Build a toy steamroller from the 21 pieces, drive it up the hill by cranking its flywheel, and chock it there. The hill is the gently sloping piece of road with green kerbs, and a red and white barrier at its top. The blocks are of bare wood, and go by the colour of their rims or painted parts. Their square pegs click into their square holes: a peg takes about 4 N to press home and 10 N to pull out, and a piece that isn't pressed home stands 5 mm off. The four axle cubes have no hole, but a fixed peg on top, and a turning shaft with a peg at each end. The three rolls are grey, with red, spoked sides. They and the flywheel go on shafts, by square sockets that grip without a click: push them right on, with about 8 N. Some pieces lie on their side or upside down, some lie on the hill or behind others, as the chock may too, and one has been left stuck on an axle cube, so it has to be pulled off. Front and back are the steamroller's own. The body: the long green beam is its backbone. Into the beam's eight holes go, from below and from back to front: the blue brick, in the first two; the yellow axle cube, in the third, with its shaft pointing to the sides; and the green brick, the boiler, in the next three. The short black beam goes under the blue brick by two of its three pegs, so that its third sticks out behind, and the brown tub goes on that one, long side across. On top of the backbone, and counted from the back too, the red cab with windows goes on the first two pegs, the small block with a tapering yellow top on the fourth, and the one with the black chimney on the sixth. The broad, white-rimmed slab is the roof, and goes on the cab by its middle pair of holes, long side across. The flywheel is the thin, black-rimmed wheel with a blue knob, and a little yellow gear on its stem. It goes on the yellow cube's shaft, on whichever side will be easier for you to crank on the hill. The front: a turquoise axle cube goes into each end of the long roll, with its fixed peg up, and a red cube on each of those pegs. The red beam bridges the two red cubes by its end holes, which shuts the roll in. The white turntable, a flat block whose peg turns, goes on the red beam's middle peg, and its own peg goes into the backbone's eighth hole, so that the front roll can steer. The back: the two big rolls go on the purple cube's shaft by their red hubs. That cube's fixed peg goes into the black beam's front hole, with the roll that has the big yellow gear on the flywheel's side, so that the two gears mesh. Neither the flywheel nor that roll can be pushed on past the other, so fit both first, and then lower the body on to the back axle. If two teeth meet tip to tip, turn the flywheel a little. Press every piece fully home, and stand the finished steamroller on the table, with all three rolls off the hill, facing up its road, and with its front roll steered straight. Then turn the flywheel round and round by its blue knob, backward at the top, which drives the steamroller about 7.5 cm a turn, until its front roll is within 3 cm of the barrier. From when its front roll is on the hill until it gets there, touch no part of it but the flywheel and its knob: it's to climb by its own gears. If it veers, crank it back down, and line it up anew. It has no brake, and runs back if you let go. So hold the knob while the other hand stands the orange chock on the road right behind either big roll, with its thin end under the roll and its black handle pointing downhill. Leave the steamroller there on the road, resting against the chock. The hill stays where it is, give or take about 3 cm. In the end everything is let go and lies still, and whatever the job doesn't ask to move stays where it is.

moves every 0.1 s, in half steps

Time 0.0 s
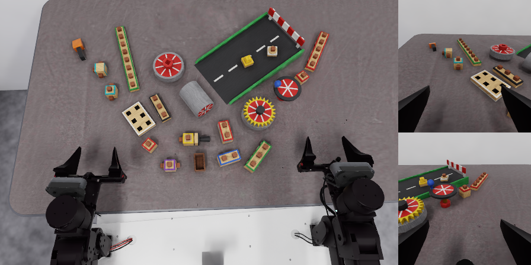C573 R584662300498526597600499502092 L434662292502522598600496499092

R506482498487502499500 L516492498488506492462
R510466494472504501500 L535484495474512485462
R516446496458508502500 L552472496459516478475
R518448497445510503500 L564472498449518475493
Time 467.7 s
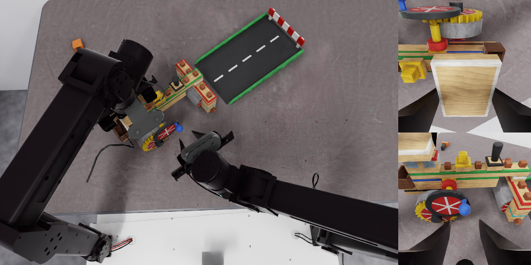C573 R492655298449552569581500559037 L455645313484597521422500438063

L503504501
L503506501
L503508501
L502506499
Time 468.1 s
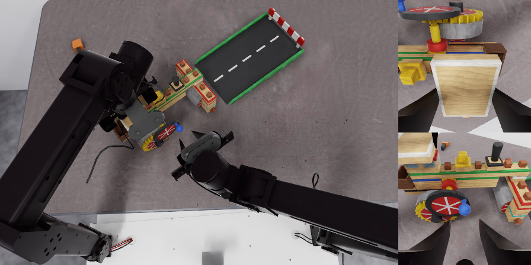C573 R492655298449552569581500559037 L455646313484597521422500438063

L504506498497500499490
L504504498
hold
hold
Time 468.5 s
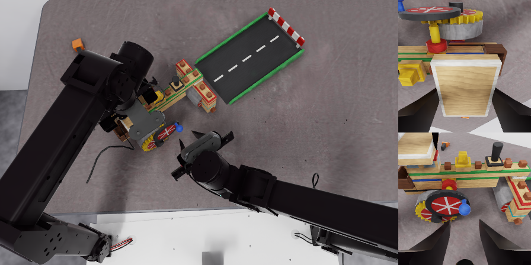C573 R492655298449552569581500559037 L455646313484597520422500438063

hold
L501512497
L502520495495500498490
L503528490491500499490
L505538485487500499490
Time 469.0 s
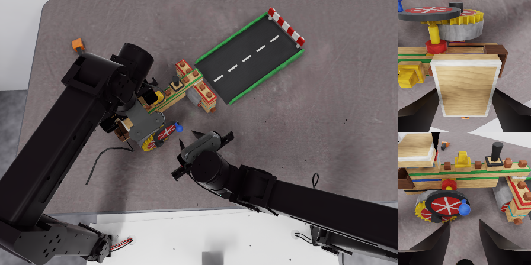C573 R492655298449552569581500559037 L455648313484597520422500438063

L506540483484500498490
L504538479482500499490
L507534480482502499490
L507532480484502498490
L506518489490500497490
L504504498498500496490
L504500500500500496490
L503498503501500497490
L503500503
L504500500
L503500503
L503500503
L503500503
L503500503
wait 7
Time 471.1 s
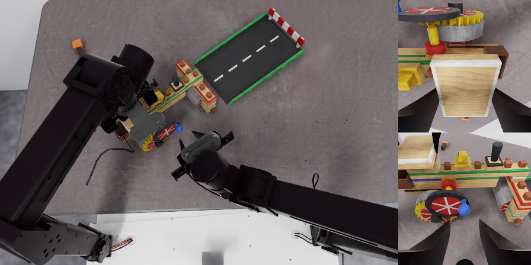C573 R492655298450552569581500559037 L455648313484597520422500438063

L504500500501500497526
L504500500501500497526
L500500500500500500522
L490500496500500504505
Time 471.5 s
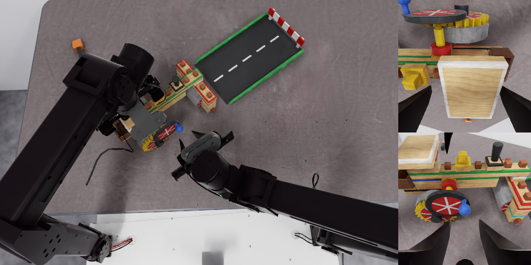C573 R492655298450552569581500559037 L457648314487597521421503438087

L490500496
L492500497
L495500498
hold
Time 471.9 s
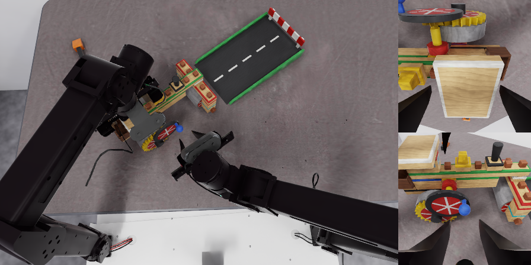C573 R492655298450552569581500559037 L456648313486597521422502438087

hold
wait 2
L504468498
L509436494
L501436513507478495460
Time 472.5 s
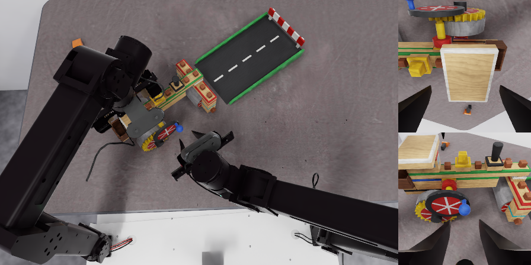C573 R492655298450552569581500559037 L456640314486596523422504437081

L494454528511456489460
L489476548516442485464
L486488555518436482483
L484496561520436481493
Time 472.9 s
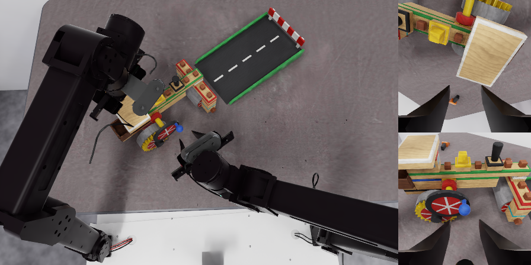C573 R492655298450552569581500559037 L454636322486595527448516416039

L482498563521436478500
L481500566523438478500
L480500567523438478500
L478504567523438476500
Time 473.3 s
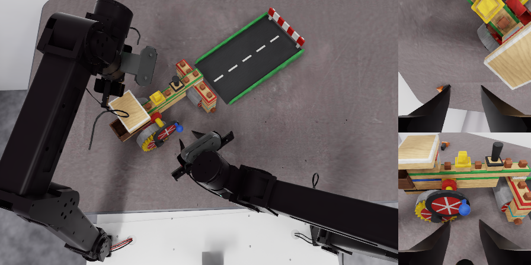C573 R492655298450552569581500559037 L450636333485593533485531406039

L475506566523438476500
L472508565524440475500
L473510567524440475500
L470514568525440472500
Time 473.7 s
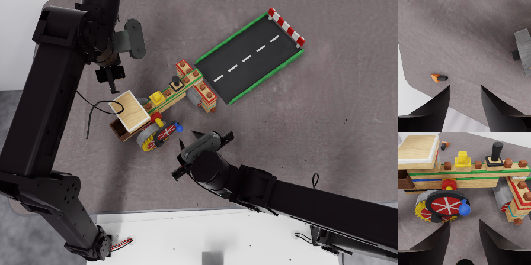C573 R492655298450552569581500559037 L444638343484590539525542413039

L467518567525440472500
L464520566525442472500
L465524564525444472500
L463528563527444472500
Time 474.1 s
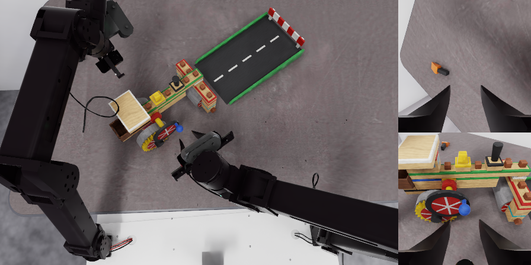C573 R492655298450552569581500559037 L436643353481587545559547434039

L460530561527444472500
L458532560529446471500
L456536557529446471500
L453538556529446471500
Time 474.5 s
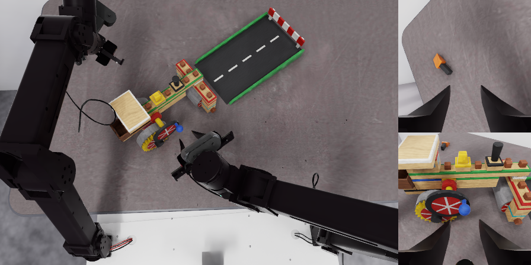C573 R492655298450552569581500559037 L428650362478583551583543466039

L452540552528448469500
L450542546530448468500
L448540543533448469500
L447540541533450469500
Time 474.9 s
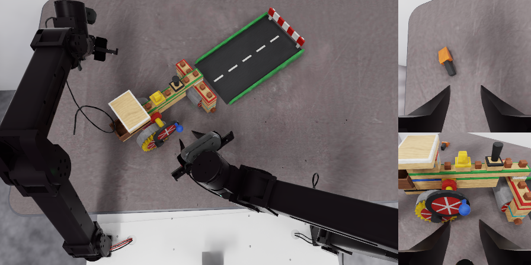C573 R492655298450552569581500559037 L418659368475579556595530501039

L447540539533450469500
L443542534533450469500
L443542530535452469500
L449548529531460475500
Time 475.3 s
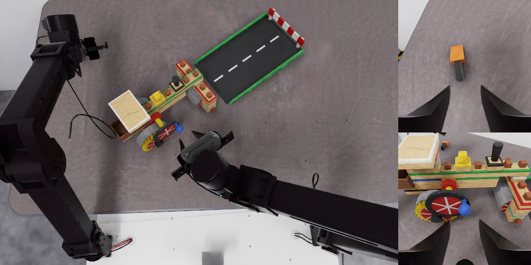C573 R492655298450552569581500559037 L407669372470574560594511533039

L454554531528468478500
L472552531518480486500
L484546530512492493500
L496522523508498499500
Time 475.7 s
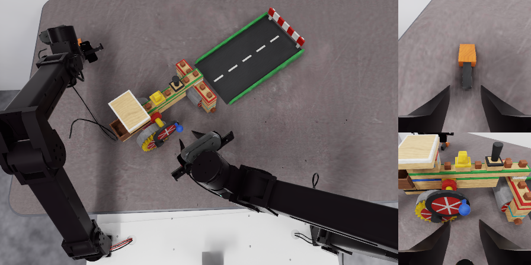C573 R492655298450552569581500559037 L402679375469572562590501544039

L499504518506500500500
L498494512506498500500
L498496512
L499496509
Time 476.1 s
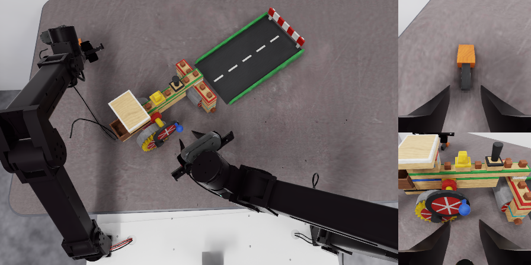C573 R492655298450552569581500559037 L402680376469572562590501544039

L499496509
L499498507
L500500504
hold
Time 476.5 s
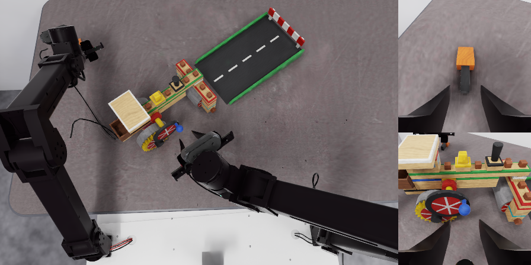C573 R492655298450552569581500559037 L402679376469571563589500545039

hold
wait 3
L495514509500504500500
L491526515
L493528514498506501500
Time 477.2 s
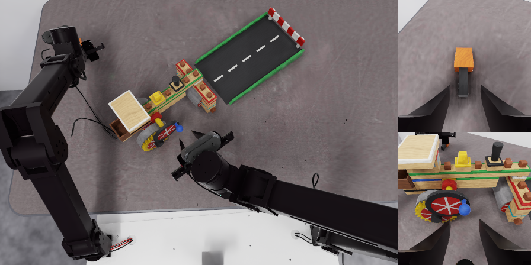C573 R492655298450552569581500559037 L401682378469571564590500544039

L494522511
L496516512
L497516510
L497516508
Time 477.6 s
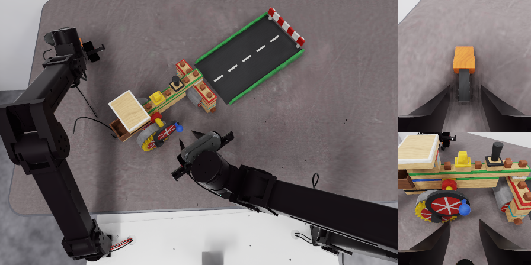C573 R492655298450552569581500559037 L400686380470571564590500543039

L497512508
L498508505
L498508505
L499510507
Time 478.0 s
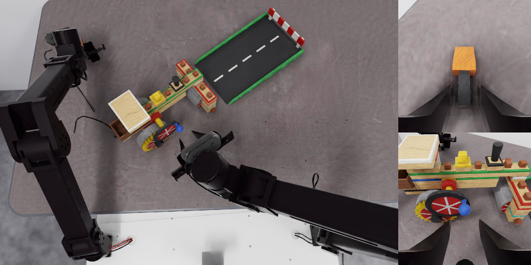C573 R492655298450552569581500559037 L400688381470571564590500543039

L500510504
L501506502
L500500500500502500461
L500500500500502500461
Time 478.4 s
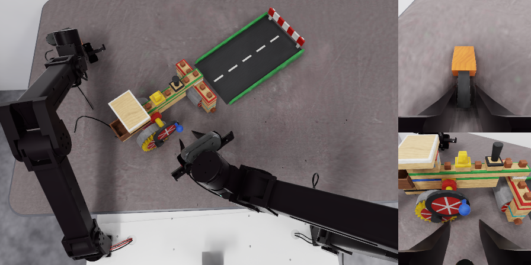C573 R492655298450552569581500559037 L399688382470571564590500543019

L500500500500502500476
L500500500500502500487
L500500500500502500487
L500500500500500500487
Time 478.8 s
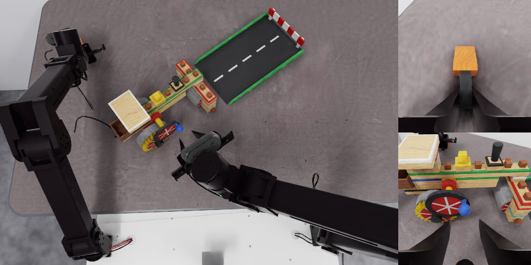C573 R492655298450552569581500559037 L399688382470571564591500542014

hold
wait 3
R501500497 L500468500
R500498496501500497500 L501434502
R495504504 L528420510496520500490
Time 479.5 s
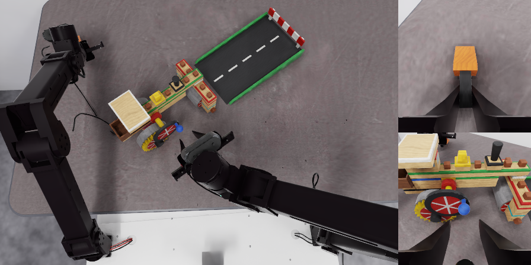C573 R492655298450552569581500559037 L400682382471571564591500541014

R489510515 L554426517494538500490
R492510512 L578462511487554501490
R496504506 L592484508487562499490
R496498500 L595490507491564499490
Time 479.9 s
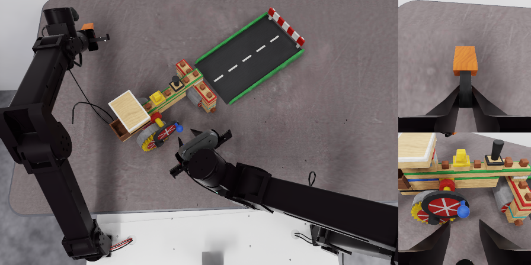C573 R491657300451552570582499558037 L412673386492574567599501511014

R496498500 L592496504493564499490
L595494500496564500490
L595490496497564499490
L596486491501564497490
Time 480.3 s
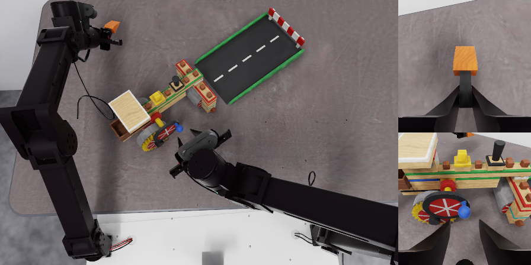C573 R491657300450552569581499558037 L429671386519575564596500472014

L594486488505564496490
L592482482509564494490
L593478479510564494490
L585474476511558491490
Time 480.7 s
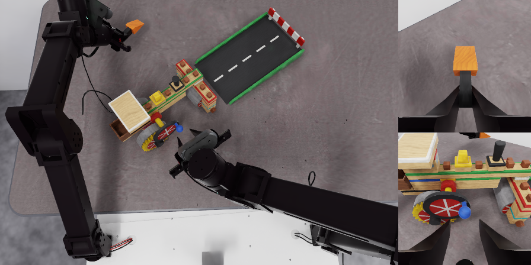C573 R490657300450552569581499559037 L444667384544570556579500439014

L580474474511554491490
L562480477510542492490
L546484479506532493490
L527492487502520495490
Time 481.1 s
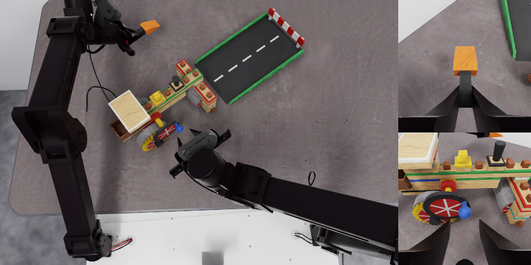C573 R490657300450552569581499559037 L454663381559565548563501422014

L513498490500510496490
L508502493
L507500495
L507494495
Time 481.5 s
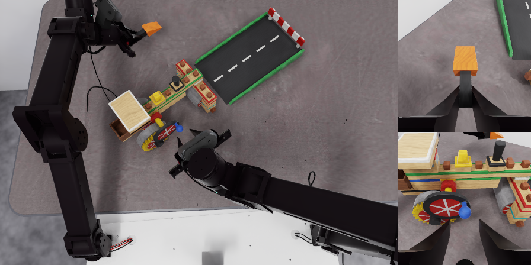C573 R490657300450552569581499559037 L454664381560565547561501421014

L507494495
L505496496
L504496498
hold
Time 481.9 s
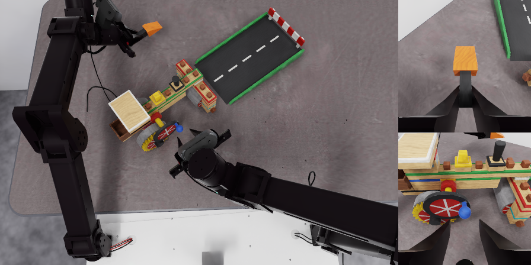C573 R490657300450552569581499559037 L455664380561564546560500420014

hold
hold
R493508509
R488514518
R491512515
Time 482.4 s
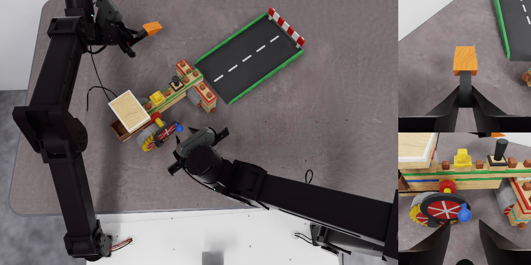C573 R489659302450553569581499559037 L455663380561564546560500420014

R490508513
R488508513
R490510513
R494506507
